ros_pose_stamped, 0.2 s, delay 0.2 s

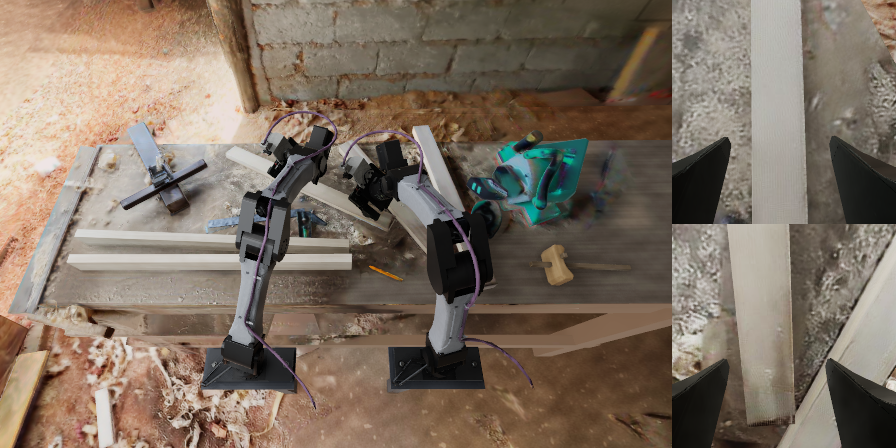R 425 -82 64, 33 43 -84, 86 -50 8, 73. L 546 165 53, 48 65 -59, 86 -48 18, 73. Camera -98 6 953, 46 1 -89, 0 -100 -1
right_pose: {position: {x: 0.4252, y: -0.0822, z: 0.0642}, orientation: {x: -0.826, y: -0.486, z: -0.263, w: 0.108}}
right_gripper: {position: 0.0726}
left_pose: {position: {x: 0.5458, y: 0.1654, z: 0.0525}, orientation: {x: -0.747, y: -0.486, z: -0.425, w: 0.158}}
left_gripper: {position: 0.0734}

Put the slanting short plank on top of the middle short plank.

right_pose: {position: {x: 0.4237, y: -0.0751, z: 0.0571}, orientation: {x: -0.822, y: -0.491, z: -0.263, w: 0.120}}
right_gripper: {position: 0.0719}
left_pose: {position: {x: 0.5552, y: 0.1637, z: 0.0579}, orientation: {x: -0.733, y: -0.494, z: -0.441, w: 0.156}}
left_gripper: {position: 0.0722}
